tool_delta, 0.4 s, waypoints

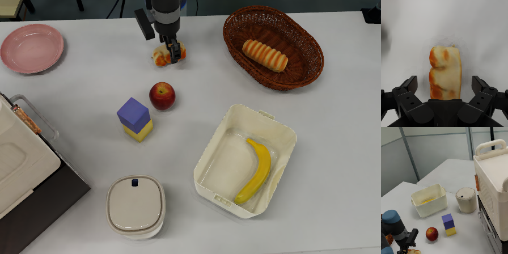R -50 815 652, 0 100 0, -41 0 91, 85. Camera 862, 2 90 43, 100 -2 0

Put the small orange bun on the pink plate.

R501501505500500501501
